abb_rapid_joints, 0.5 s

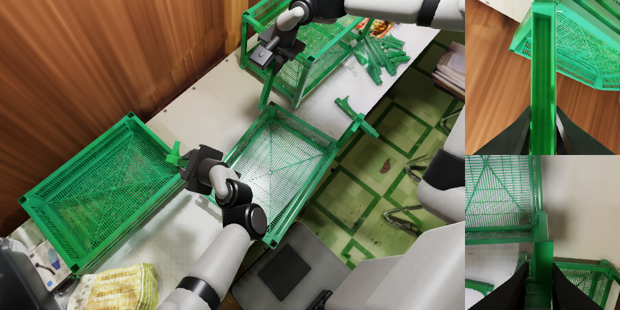R joints 39 148 62 -96 55 8 -72, 516 -232 262, -1 17 -99, 99 13 1, 20. L joints -75 45 -99 -118 -69 45 -64, 483 107 230, 79 21 -58, -45 84 -30, 20. Camera 216 195 861, 29 -27 -92, -68 -73 0
T_ROB_R: MoveAbsJ [39.3,148.5,61.6,-96.3,55.2,8.1,-72.5], vmax, fine, tool0;
T_ROB_R: g_MoveTo 19.6;
T_ROB_L: MoveAbsJ [-74.9,44.6,-99.2,-118.0,-69.4,45.0,-63.9], vmax, fine, tool0;
T_ROB_L: g_MoveTo 19.8;

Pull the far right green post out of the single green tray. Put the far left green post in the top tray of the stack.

T_ROB_R: MoveAbsJ [39.9,146.6,63.3,-96.5,61.9,7.6,-72.5], vmax, fine, tool0;
T_ROB_R: g_MoveTo 0.0;
T_ROB_L: MoveAbsJ [-63.8,43.2,-85.7,-114.7,-58.6,54.5,-61.8], vmax, fine, tool0;
T_ROB_L: g_MoveTo 0.0;
